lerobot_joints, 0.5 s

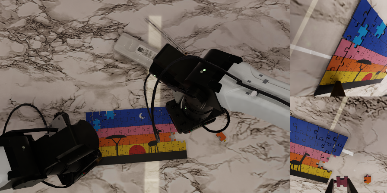R joints 53 113 83 -60 -3 27, 216 -109 56, -3 2 -100, 44 -90 -3, 18. L joints -66 93 41 -10 1 -100, 144 87 17, 20 -44 -88, 52 -71 47, 0. Camera -2 -4 859, 32 -1 -95, 2 -100 2
{"right_j1.pos": 53.2, "right_j2.pos": 112.8, "right_j3.pos": 82.7, "right_j4.pos": -60.1, "right_j5.pos": -2.5, "right_j6.pos": 26.5, "right_grip.pos": 20, "left_j1.pos": -65.7, "left_j2.pos": 92.7, "left_j3.pos": 40.6, "left_j4.pos": -9.6, "left_j5.pos": 0.6, "left_j6.pos": -100.5, "left_grip.pos": 0}

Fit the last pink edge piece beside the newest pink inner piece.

{"right_j1.pos": 55.1, "right_j2.pos": 115.0, "right_j3.pos": 81.7, "right_j4.pos": -55.3, "right_j5.pos": -2.1, "right_j6.pos": 46.7, "right_grip.pos": 17, "left_j1.pos": -65.6, "left_j2.pos": 93.2, "left_j3.pos": 40.4, "left_j4.pos": -10.9, "left_j5.pos": 0.9, "left_j6.pos": -100.5, "left_grip.pos": 0}
